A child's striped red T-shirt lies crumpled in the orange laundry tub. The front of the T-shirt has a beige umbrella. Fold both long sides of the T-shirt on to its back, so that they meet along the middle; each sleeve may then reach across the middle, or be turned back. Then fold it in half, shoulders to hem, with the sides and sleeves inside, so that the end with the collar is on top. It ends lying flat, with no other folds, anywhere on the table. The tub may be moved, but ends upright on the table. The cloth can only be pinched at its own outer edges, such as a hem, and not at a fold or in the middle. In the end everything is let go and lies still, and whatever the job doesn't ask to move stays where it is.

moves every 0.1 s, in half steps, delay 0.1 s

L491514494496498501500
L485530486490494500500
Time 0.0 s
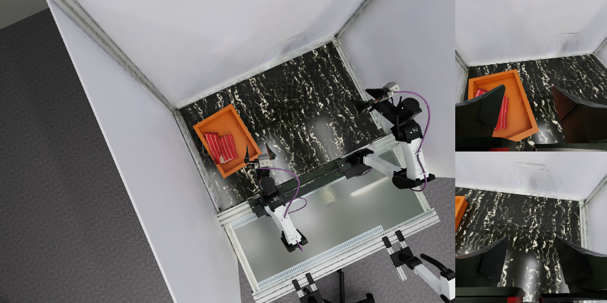C586 R656745333445530578583503556084 L533741275484506598598490517084

L465566472477490501500
L448596458467484503500
L437620443458482503500
L438632439455484500500
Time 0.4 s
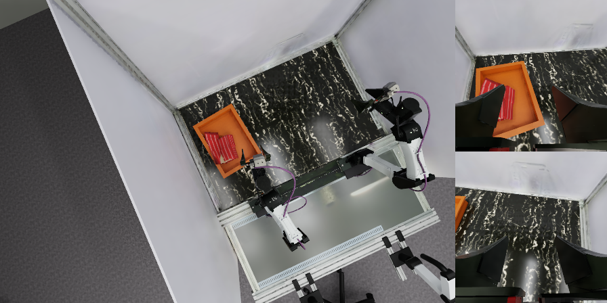C586 R656745333445530578583503556084 L526750272476516596596492526084

L440636438455488498500
L442638438456490496500
L445634443459492493500
L448630448459494491500
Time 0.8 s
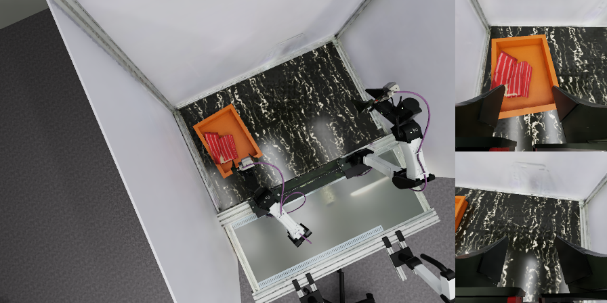C586 R656745333445530578583503556084 L512773260464539584591498540084

L462604459469498491500
L474578470477502493500
L491542486488506497500
L500518498494508499500
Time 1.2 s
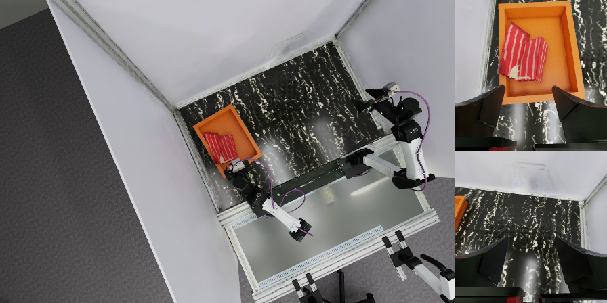C586 R656745333445530578583503556084 L506786254462552576589500545084

L507508504498508500500
L507506504500508498500
L507504504500506498500
L507504504500506498500
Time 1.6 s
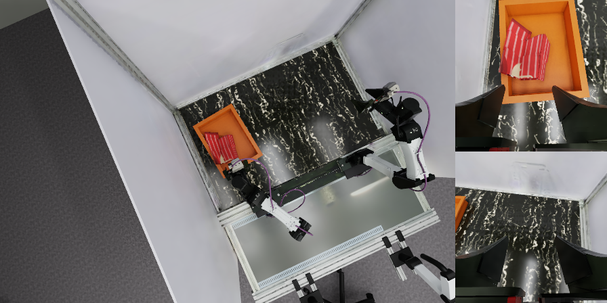C586 R656745333445530578583503556084 L506787254463553576590501544084

L508506502
L506506501
L504504501
hold
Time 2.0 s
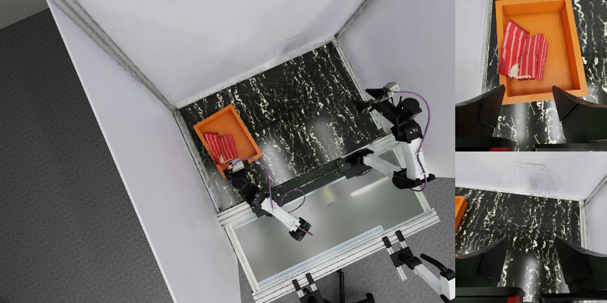C586 R656745333445530578583503556084 L507788254465553577591500542084

hold
hold
hold
L493506515497494495460
L486512528496486491460
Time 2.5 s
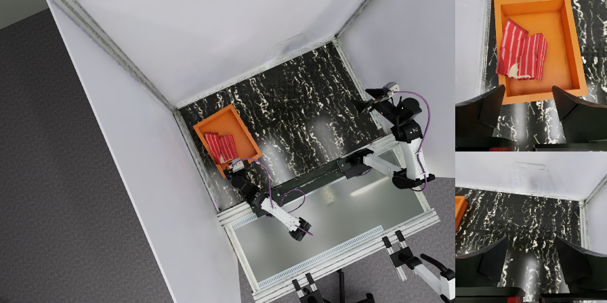C586 R656745333445530578583503556084 L507788255465554577591500542079

L466524560489468483460
L446522588487450483484
L421512616490430488488
L405506625493414494500
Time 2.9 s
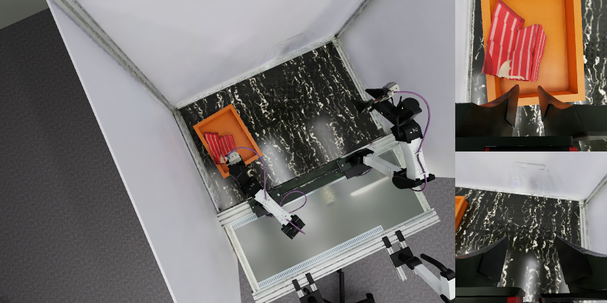C586 R656745333445530578583503556084 L506798263468567567587494548032

L397508623499400506500
L396510620503394513500
L399518613511392525500
L403524608515390532500
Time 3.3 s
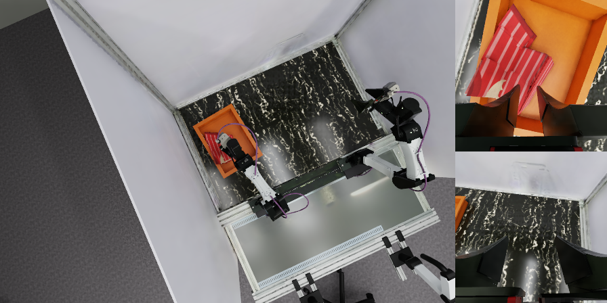C586 R656745333445530578583503556084 L495808285449575542561498579030

L409524599522396542500
L412518593524400548500
L425502570525416546500
L435486551524432542500
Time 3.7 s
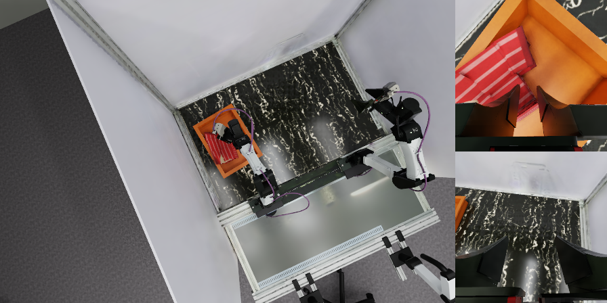C586 R656745333445530578583503556084 L486820301427566519526502596030

L454468521519452533500
L467460503515466526500
L477460495510476521500
L482464496507482516500
